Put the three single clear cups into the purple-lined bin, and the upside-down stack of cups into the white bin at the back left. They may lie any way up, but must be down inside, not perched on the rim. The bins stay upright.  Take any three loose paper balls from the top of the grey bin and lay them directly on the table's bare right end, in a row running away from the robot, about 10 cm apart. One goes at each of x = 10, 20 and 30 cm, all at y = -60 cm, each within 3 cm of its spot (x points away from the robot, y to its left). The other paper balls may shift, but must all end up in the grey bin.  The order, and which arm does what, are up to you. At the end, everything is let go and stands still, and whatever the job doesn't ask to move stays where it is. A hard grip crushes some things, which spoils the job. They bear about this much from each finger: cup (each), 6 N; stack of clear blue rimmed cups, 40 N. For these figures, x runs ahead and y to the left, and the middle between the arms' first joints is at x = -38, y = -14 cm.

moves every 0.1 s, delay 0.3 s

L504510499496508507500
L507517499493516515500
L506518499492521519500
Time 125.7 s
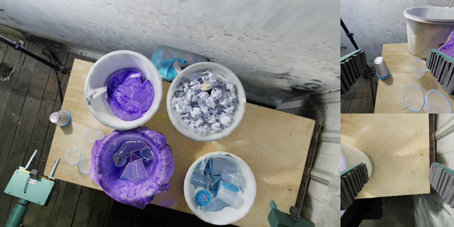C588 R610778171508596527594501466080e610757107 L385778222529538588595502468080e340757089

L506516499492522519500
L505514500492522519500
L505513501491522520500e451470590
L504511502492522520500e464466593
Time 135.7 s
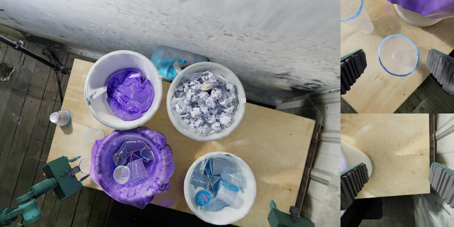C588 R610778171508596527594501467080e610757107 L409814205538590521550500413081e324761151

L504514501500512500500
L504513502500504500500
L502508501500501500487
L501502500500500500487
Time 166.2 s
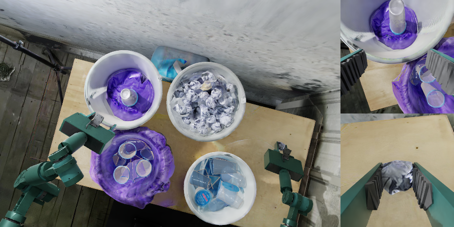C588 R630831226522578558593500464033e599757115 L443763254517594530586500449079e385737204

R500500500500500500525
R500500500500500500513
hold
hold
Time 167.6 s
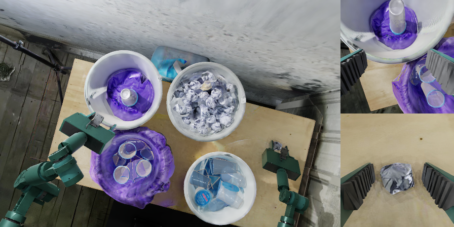C588 R629836226522579557593500463062e598757117 L443763254517594530586500449079e385737204

R480440497498497501500
R474441500498496501500
R466444504498496502492
R460447506498496502492
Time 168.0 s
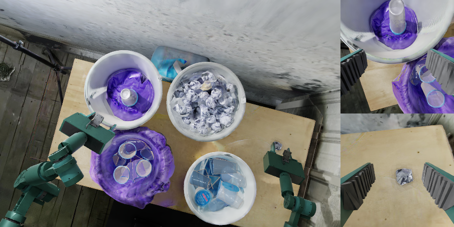C588 R624817224520580557594501465062e599759113 L443763254517594530586500449079e385737204

R455452510498495502500
R450457512498495502500
R446463514498495502500
R443466516498495502500
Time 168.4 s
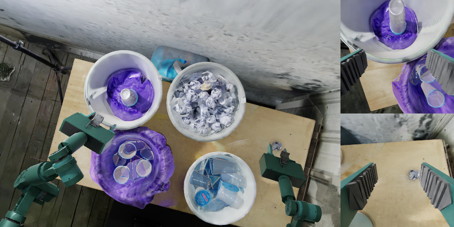C588 R610794226515582555596502471055e598755119 L443763254517594530586500449079e385737204

R440470517498495502500
R439473518498494502500
R438477519497495502500
R438478520497495502500
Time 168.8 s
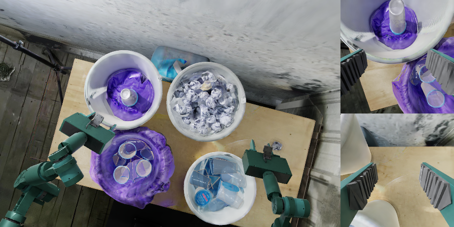C588 R587778232509584554597504478055e589748131 L443763254517594530586500449079e385737204

R437480520498495502500
R436483520499496502500
R437492521499496502500
R439499522499497502500
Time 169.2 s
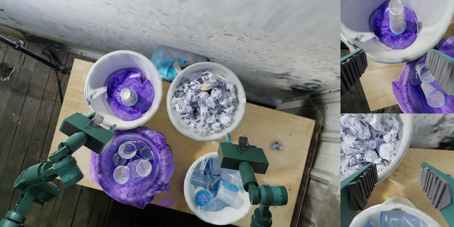C588 R565770239503586550599506484055e576738142 L443763254517594530586500449079e385737204

R459511517
R477520511500498500500
R491514505
R498503501
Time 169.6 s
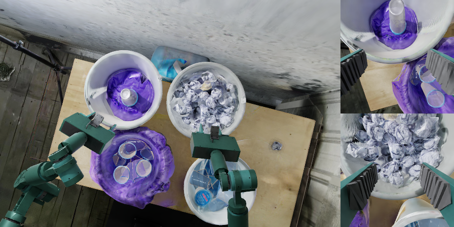C588 R537768249498587549599509489055e560725149 L443763254517594530586500449079e385737204

hold
hold
hold
hold
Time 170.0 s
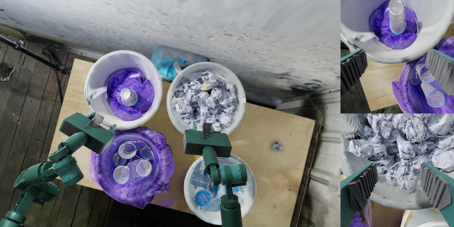C588 R533773250498588548599508490055e556722150 L443763254517594530586500449079e385737204

R499513503498496502500
R499526507497492503500
R500529508498494503500
R500528507499497502500
R500523506
R500519506
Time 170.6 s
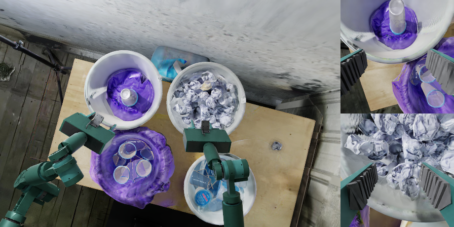C588 R532779252492588546599511497054e557720151 L443763254517594530586500449079e385737204

R500509504501500500460
R499501501501500500460
R500501500500500500460
R500501500499500500466
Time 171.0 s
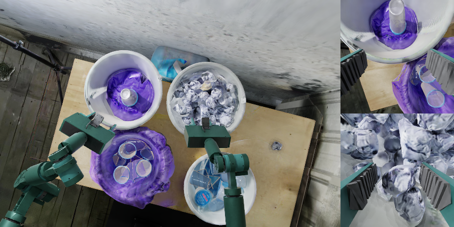C588 R533789255490589545599512498050e557715153 L443763254517594530586500449079e385737204

R500500500500500500466
R500499500500500500466e502502499
R501486495
R502470492
